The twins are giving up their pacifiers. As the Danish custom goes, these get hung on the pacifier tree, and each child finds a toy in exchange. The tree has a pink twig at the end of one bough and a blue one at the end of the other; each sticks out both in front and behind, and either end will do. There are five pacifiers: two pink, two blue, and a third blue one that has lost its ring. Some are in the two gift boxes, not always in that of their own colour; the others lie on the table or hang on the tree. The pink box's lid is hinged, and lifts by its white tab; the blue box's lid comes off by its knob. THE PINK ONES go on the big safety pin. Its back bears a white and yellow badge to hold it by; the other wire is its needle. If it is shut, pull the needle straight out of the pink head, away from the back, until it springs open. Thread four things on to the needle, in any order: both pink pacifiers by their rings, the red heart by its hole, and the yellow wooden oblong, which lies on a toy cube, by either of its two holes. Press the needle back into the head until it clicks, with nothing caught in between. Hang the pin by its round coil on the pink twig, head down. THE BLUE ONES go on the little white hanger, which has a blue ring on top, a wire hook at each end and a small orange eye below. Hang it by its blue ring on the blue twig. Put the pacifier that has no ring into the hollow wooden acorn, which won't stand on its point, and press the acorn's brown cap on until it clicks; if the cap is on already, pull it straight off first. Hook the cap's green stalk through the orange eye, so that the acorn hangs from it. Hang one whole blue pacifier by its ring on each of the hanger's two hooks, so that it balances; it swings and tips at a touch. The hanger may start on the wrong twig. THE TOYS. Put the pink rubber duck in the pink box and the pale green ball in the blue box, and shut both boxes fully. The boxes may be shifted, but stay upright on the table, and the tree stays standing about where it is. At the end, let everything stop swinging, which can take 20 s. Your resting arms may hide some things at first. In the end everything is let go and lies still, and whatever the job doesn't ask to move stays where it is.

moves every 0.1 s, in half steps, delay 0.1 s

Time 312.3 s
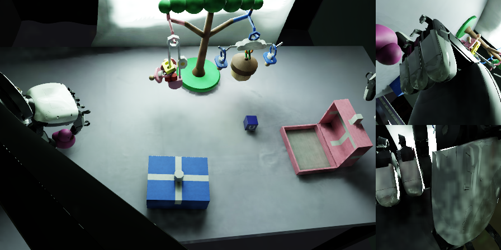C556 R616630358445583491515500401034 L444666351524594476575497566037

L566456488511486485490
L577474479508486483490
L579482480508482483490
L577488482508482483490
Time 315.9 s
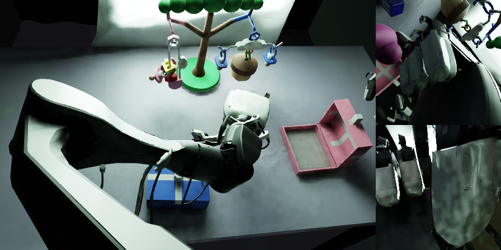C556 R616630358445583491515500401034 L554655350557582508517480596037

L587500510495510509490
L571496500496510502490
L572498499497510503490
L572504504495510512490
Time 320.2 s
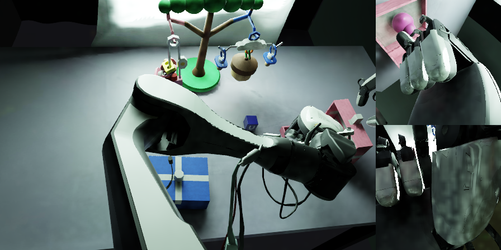C556 R615635358446583491516500401034 L581654335532594489533499594053

L453492442
L466496457
L472496466
L473494470
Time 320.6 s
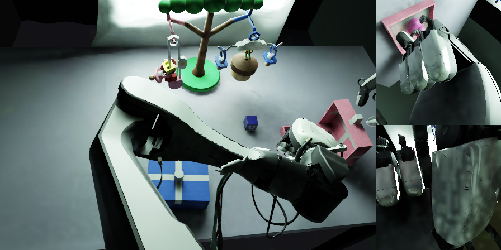C556 R615635358446583491516500401034 L575653326532594489533500594053

L473498470
L478500474
L482498481
L487498485
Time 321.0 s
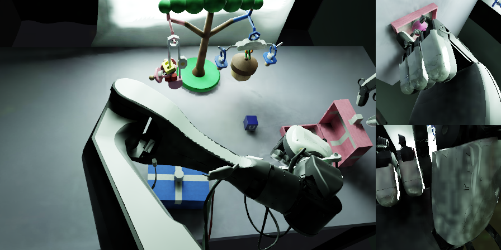C556 R615635358446583491516500401034 L571653321532594489533500594053

L488498486
L488500486
L488500486
L487500488
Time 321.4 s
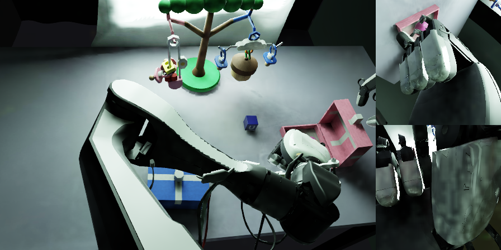C556 R615635358446583491516500401034 L569652319532594489533500594053

L491498492
L494500497
hold
hold
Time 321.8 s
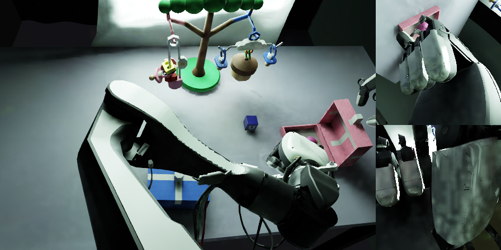C556 R615635358446583491516500401034 L568652317532594489533500594053

hold
R493516499
R486534498
R481540494
R478538488
R484524491499498501468
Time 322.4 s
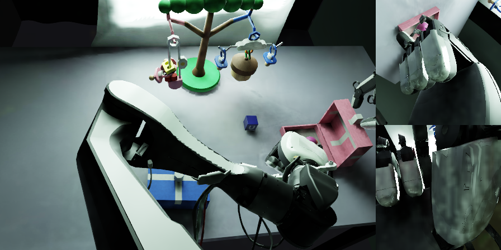C556 R613640358446584493515501401034 L567652317532594489533500594053

R491512495499500501468
R497504497499500501482
R499502499500500500492
R500502497500500500492
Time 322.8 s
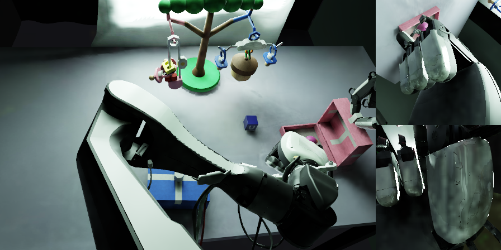C556 R612641358446584492516501401012 L567652317532594489533500594053

R499502499499500501492
R483504495501500484492
R467504494503500470492
R451504488503500467492
